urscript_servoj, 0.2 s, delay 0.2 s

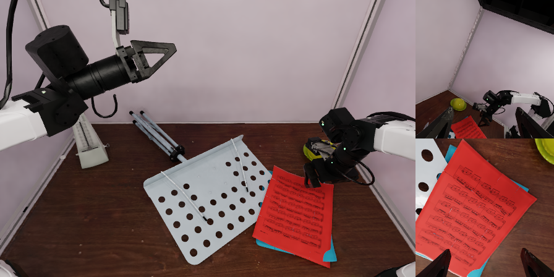R joints 15 83 62 -53 0 3, 292 -324 125, 26 6 -96, 21 -98 0, 82. L joints -34 83 79 19 33 -34, 321 80 490, 37 -90 22, -87 -25 42, 75. Camera -163 0 661, 77 0 -63, 0 -100 0
servoj([0.2661, 1.4492, 1.0753, -0.9288, 0.0018, 0.0540]) # right
rq_move(35) # right
servoj([-0.5884, 1.4419, 1.3762, 0.3336, 0.5804, -0.5861]) # left
rq_move(52) # left

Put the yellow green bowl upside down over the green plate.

servoj([0.3913, 1.3325, 0.8396, -0.7866, 0.0203, 0.1225]) # right
rq_move(133) # right
rq_move(51) # left
